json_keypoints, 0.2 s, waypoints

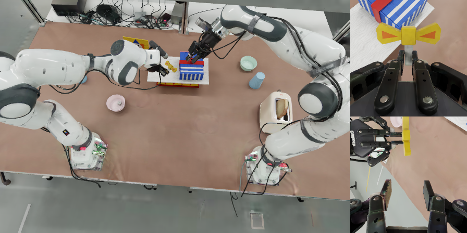R 368 -45 404, -35 59 -73, 38 -62 -68, 45. L 355 82 309, 32 -50 -81, -73 -68 13, 11. Camera -292 -4 1190, 40 2 -92, 8 -100 2
{"right": {"points": [409.6, -116.1, 491.5, 355.5, -25.1, 426.3, 380.2, -65.6, 381.7]}, "left": {"points": [316.8, 141.7, 405.9, 343.8, 71.5, 311.0, 366.4, 92.6, 307.0]}}

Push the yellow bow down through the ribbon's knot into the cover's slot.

{"right": {"points": [416.5, -105.8, 485.3, 361.4, -13.6, 422.7, 384.8, -53.2, 377.2]}, "left": {"points": [306.3, 106.1, 423.0, 339.4, 32.3, 333.8, 355.9, 44.0, 332.5]}}
